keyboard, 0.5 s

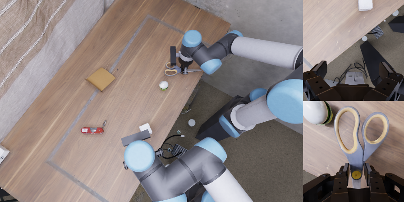R 168 1040 508, 1 100 0, 0 0 100, 25. L -26 825 29, 2 100 0, 94 -2 33, 85. Camera 1132, 0 95 30, 100 0 0

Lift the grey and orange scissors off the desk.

R> a36 r28 s22 e21 x25
